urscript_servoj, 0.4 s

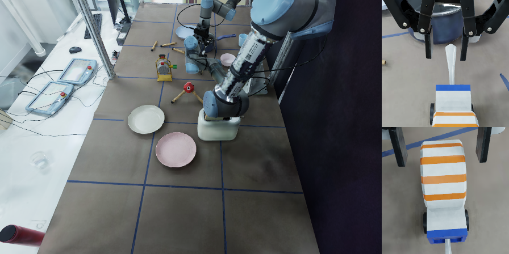R joints 26 -75 121 -86 107 2, 332 -200 135, 6 12 -99, 94 -33 2, 40. L joints -28 -134 -81 -138 -125 15, 353 -85 125, -16 -60 -78, -97 26 0, 76. Camera 371 1121 1008, 1 -57 -82, -100 -4 1
servoj([0.4618, -1.3114, 2.1071, -1.5042, 1.8646, 0.0275]) # right
rq_move(141) # right
servoj([-0.4814, -2.3429, -1.4051, -2.4079, -2.1851, 0.2594]) # left
rq_move(38) # left

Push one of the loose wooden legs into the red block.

servoj([0.6361, -1.1292, 1.9252, -1.7322, 1.9532, 0.5347]) # right
servoj([-0.5830, -2.1362, -1.7061, -2.1181, -2.2094, 0.3270]) # left
